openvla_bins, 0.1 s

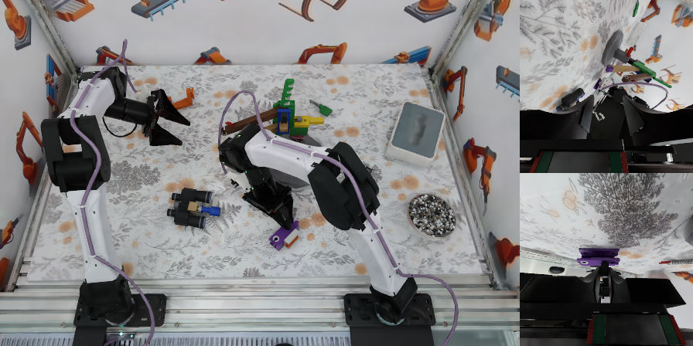R 61 119 970, 27 68 68, 68 -63 36, 16. L -202 -107 1009, 87 18 46, 43 -73 -53, 59. Camera 948, 1 -50 -87

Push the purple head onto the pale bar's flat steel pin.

128 124 121 133 124 130 0 128 128 128 128 128 128 166
